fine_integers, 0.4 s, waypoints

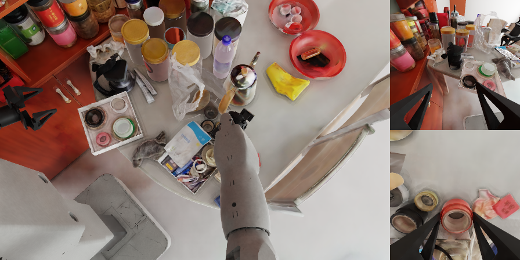R 602 -152 27, 10 0 -99, 9 -100 1, 63. L 247 332 153, 92 -12 -37, -13 -99 0, 89. Camera 319 -269 1040, 21 22 -95, 71 -70 0
60191,-15240,2662,31308,1467,1581,6289,24710,33200,15345,25371,-1707,17240,8897

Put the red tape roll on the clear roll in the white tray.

60449,-14616,10231,31314,2509,1541,5294,24712,33205,15358,25370,-1707,17241,8897
